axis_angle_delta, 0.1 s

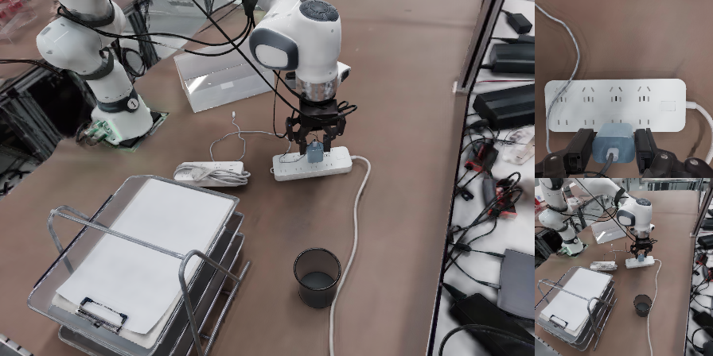R 650 6 93, -5 4 -100, 88 48 -2, 42. Camera 877 -614 732, -35 57 -74, 90 41 -11

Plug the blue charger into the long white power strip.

position: -0.3 0.0 -0.6; rotation: 0.94 -0.35 -0.01 0.9; gripper: 0.2
